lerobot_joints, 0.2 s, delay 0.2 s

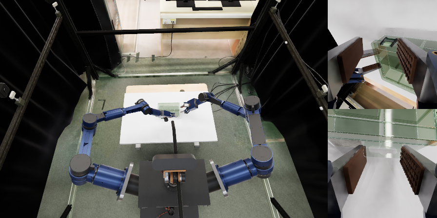R joints -17 68 -50 -52 -39 105, 601 -141 33, 15 54 -83, 99 -1 17, 39. L joints 12 74 -64 81 -28 -47, 501 -52 102, 24 -58 -78, 20 82 -54, 40. Camera -144 39 1370, 49 -1 -87, -3 -100 0
{"right_j1.pos": -17.3, "right_j2.pos": 67.7, "right_j3.pos": -50.2, "right_j4.pos": -52.2, "right_j5.pos": -38.8, "right_j6.pos": 105.2, "right_grip.pos": 52, "left_j1.pos": 12.1, "left_j2.pos": 73.8, "left_j3.pos": -63.7, "left_j4.pos": 81.5, "left_j5.pos": -28.3, "left_j6.pos": -46.5, "left_grip.pos": 53}

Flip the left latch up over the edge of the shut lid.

{"right_j1.pos": -17.3, "right_j2.pos": 67.9, "right_j3.pos": -50.2, "right_j4.pos": -52.0, "right_j5.pos": -39.0, "right_j6.pos": 105.2, "right_grip.pos": 0, "left_j1.pos": 21.5, "left_j2.pos": 63.7, "left_j3.pos": -67.6, "left_j4.pos": 70.6, "left_j5.pos": -23.2, "left_j6.pos": -27.6, "left_grip.pos": 53}
